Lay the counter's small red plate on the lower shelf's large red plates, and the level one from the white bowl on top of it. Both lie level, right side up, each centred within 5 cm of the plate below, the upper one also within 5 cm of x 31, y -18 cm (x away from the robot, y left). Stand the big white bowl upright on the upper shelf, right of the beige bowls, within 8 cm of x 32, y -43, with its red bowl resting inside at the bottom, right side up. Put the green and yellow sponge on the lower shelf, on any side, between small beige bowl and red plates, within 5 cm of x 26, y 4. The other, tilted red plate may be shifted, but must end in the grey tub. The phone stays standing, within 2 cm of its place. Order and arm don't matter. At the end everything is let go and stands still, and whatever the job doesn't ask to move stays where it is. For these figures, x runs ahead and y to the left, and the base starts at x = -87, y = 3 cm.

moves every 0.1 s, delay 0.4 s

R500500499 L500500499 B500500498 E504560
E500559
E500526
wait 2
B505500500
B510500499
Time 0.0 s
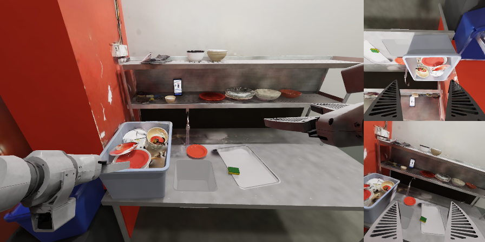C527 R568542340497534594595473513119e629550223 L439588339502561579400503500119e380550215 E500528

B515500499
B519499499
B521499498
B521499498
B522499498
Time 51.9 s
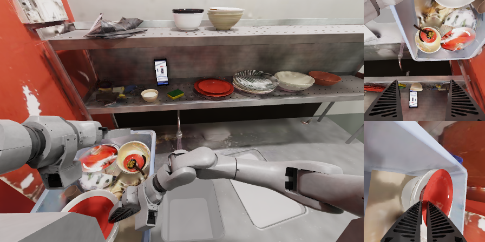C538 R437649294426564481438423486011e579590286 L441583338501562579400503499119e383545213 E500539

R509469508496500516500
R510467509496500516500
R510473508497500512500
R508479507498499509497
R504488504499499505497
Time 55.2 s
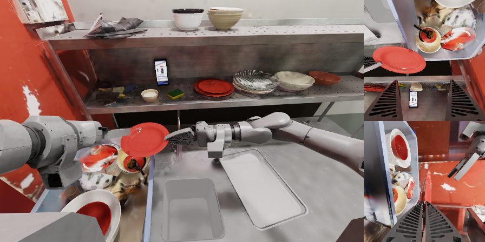C538 R485603352401516504484401501003e609573285 L441583338501562579400503499119e383545213 E500539

R544474552501510501498
R544476551501512501498
R545478552500513501498
R546483553499515500498
R545484554500516499498
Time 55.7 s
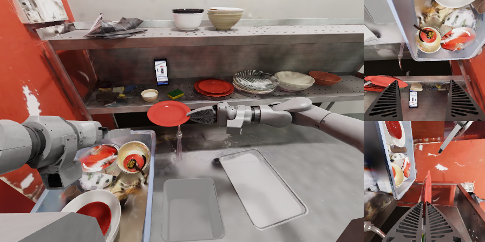C538 R504594375402513517487401503003e611567290 L441583338501562579400503499119e383545213 E500539

R547486556500519498498
R548487557499520498498
R548492555499521498498e503502494
R547496555498521498498e501504495
R541508547496519498498
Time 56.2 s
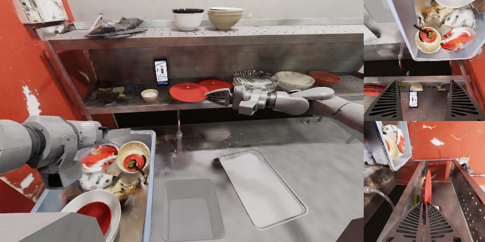C538 R525584399408513538489401505003e612562293 L441583338501562579400503499119e383545213 E500539

R537512543496517496498
R528514532496513497498
R520515524496510498498
R511519514496506498498
R507522508496504497498
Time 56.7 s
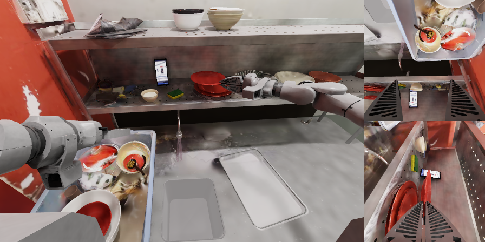C538 R548580429429518568487402512003e614561291 L441583338501562579400503499119e383545213 E500539

R504520504497502498498
R503514502
R502509501
R500506500
R501506500
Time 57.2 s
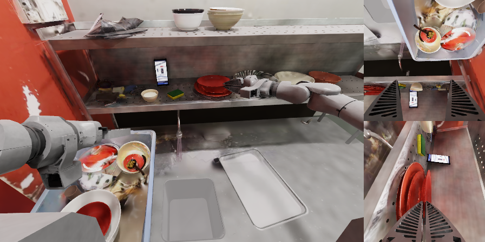C538 R555587437438525575485403520003e613562292 L441583338501562579400503499119e383545213 E500539

R501506499
R500505499
R500505499
R500504500
R501503500
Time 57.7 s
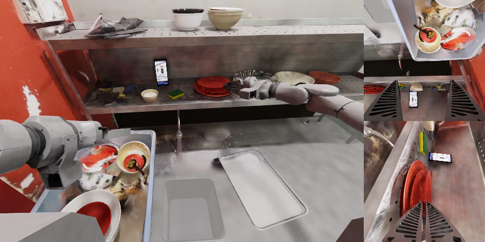C538 R555589438439525575485403520003e612563293 L441583338501562579400503499119e383545213 E500539

hold
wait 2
R501501500500500500516
R500501500500500500516
R499500500500500500513
hold
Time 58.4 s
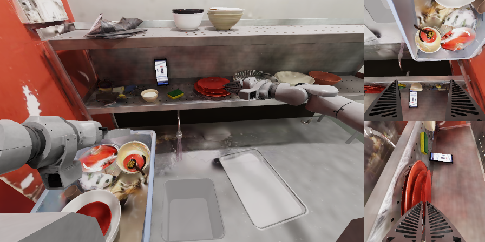C538 R555590438439526575484403520003e612563293 L441583338501562579400503499119e383545213 E500539

hold
hold
hold
R500501500496500497500
R500501500492500494500
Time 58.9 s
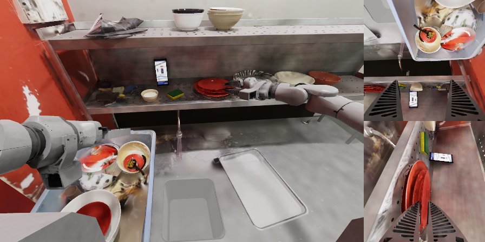C538 R555590438439526575484403520017e612563293 L441583338501562579400503499119e383545213 E500539

R500495502488500491500
R501495502485500488500
R500492504484500487500
R499491504484500487500
R499490504487500489500
R498490504490500492500
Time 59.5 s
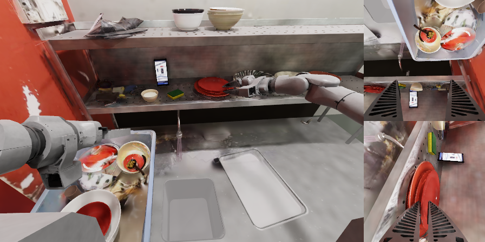C538 R555593437443543570474410534017e611559297 L441583338501562579400503499119e383545213 E500539

R504490495495500496500
R508490486498500499500
R517486479
R522482475
R515483473500498500500
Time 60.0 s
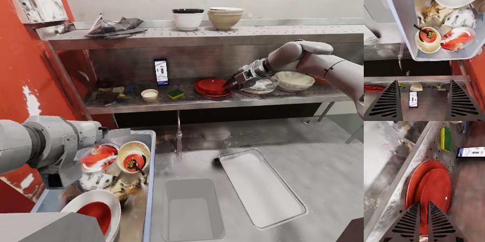C538 R556592437454569556457427554017e604549309 L441583338501562579400503499119e383545213 E500539

R507489472499495500500
R487498469499488500500
R472505468500484500500
R458512462499480499500
R449517457499477499500
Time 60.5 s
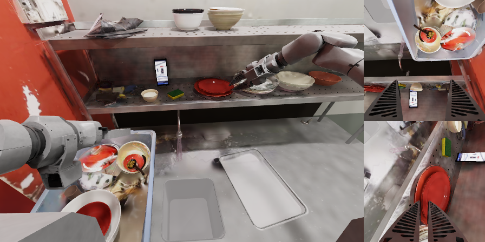C538 R562585426454570554455429554018e612547303 L441583338501562579400503499119e383545213 E500539

R445516454499477500500
R446516453499478500500
R446517452499479500500
R447518451499481499500
R449518450500483499500
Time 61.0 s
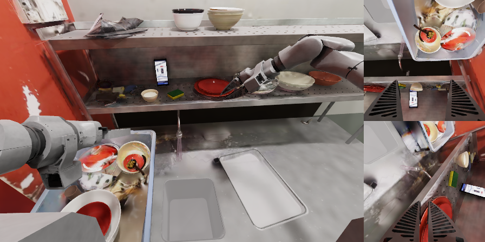C538 R546590408441572537439430538018e612548302 L441583338501562579400503499119e383545213 E500539

R450520450500484499500
R452521449500486500500
R453521449500487500500
R454522449499490500500e495521491
R454522449499492500500e494523489
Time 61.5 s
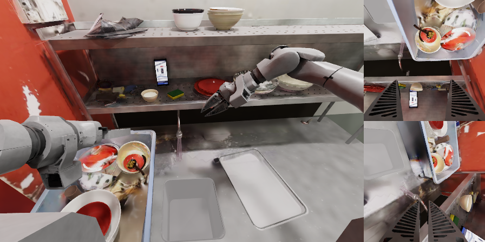C538 R524598386434573517430432519018e609552303 L441583338501562579400503499119e383545213 E500539

R455523448499494500500
R457522448500495500500
R457522448500496501500
R456523447499495501500
R455524447499495501500
